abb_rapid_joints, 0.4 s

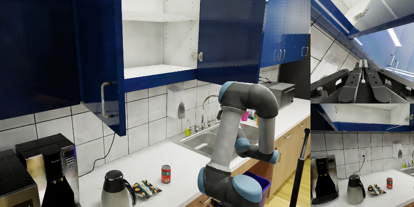R joints -260 -64 127 -285 -50 -2, 365 -383 442, 73 -45 51, -68 -59 45, 1. Camera -359 854 850, 70 -66 -27, -68 -73 0
MoveAbsJ [-259.8,-63.6,126.7,-284.7,-50.1,-1.7], vmax, fine, tool0;
g_MoveTo 1.4;

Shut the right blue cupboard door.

MoveAbsJ [-265.7,-61.4,112.2,-295.0,-58.3,9.4], vmax, fine, tool0;
g_MoveTo 0.0;
